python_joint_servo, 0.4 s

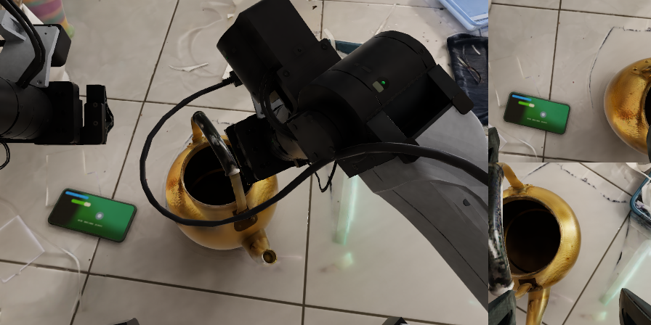R joints 41 82 100 -82 10 13, 250 -22 293, 44 16 -88, 42 -91 5, 71. L joints 12 76 99 -83 6 11, 276 241 309, 50 -1 -87, -1 -100 1, 98. Camera 2 0 700, 47 3 -88, 1 -100 -3
right.servo_j([0.716, 1.439, 1.752, -1.424, 0.172, 0.224])
right.gripper.move(0.071)
left.servo_j([0.214, 1.331, 1.725, -1.457, 0.113, 0.192])
left.gripper.move(0.098)

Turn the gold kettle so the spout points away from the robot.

right.servo_j([0.831, 1.519, 1.850, -1.405, 0.229, 0.274])
right.gripper.move(0.066)
